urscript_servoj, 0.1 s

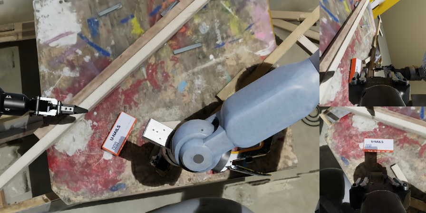R joints 23 54 -91 126 119 -25 53, 294 -28 47, 19 20 -96, 71 -70 -1, 33. L joints -35 -54 117 -66 -111 33 74, 427 106 145, -32 -86 -40, -31 -31 90, 48. Camera 115 28 1211, 24 -9 -97, -34 -94 0
servoj([0.4024, 0.9402, -1.5798, 2.1924, 2.0696, -0.4407, 0.9289]) # right
rq_move(173) # right
servoj([-0.6125, -0.9359, 2.0493, -1.1561, -1.9375, 0.5703, 1.2967]) # left
rq_move(136) # left

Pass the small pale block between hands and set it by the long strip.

servoj([0.4065, 0.9677, -1.6167, 2.1696, 2.0689, -0.4112, 0.9257]) # right
rq_move(255) # right
servoj([-0.6291, -0.9537, 2.0887, -1.1534, -1.9588, 0.5553, 1.3048]) # left
rq_move(134) # left
